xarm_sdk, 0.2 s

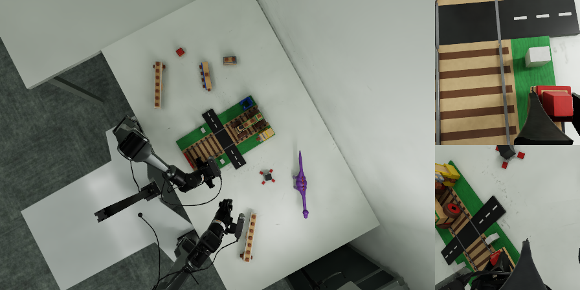R 241 -208 195, 46 18 -87, -53 -73 -43, 47. L 253 -42 61, 49 0 -87, -4 -100 -2, 31. Camera 294 -5 1331, 2 4 -100, 88 -47 0
right.set_servo_cartesian([241.0, -208.2, 194.7, -153.5, -14.2, -43.1])
right.set_gripper_position(404)
left.set_servo_cartesian([253.3, -42.2, 61.2, -178.6, -29.6, -2.8])
left.set_gripper_position(262)

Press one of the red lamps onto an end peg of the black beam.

right.set_servo_cartesian([241.0, -208.2, 194.7, -153.4, -14.3, -43.1])
right.set_gripper_position(409)
left.set_servo_cartesian([257.4, -32.6, 48.1, -180.0, -29.5, -1.4])
left.set_gripper_position(0)
